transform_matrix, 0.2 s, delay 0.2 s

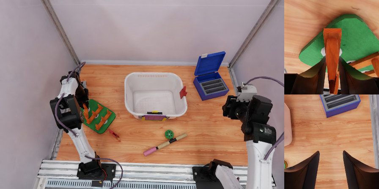R 266 -345 263, 81 -3 -58, -4 -100 0, 44. L 364 432 40, 2 0 -100, 24 -97 1, 22. Camera -89 48 970, 51 3 -86, 3 -100 -1
right matrix: 0.580 -0.036 0.814 0.266 -0.023 -0.999 -0.028 -0.345 0.814 -0.002 -0.581 0.263; gripper: 0.044
left matrix: 0.970 0.242 0.019 0.364 0.243 -0.970 -0.002 0.432 0.018 0.007 -1.000 0.040; gripper: 0.022

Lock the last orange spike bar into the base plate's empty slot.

right matrix: 0.579 -0.035 0.814 0.267 -0.026 -0.999 -0.025 -0.345 0.815 -0.007 -0.580 0.261; gripper: 0.043
left matrix: 0.968 0.249 0.013 0.368 0.249 -0.968 -0.004 0.435 0.012 0.007 -1.000 0.012; gripper: 0.000
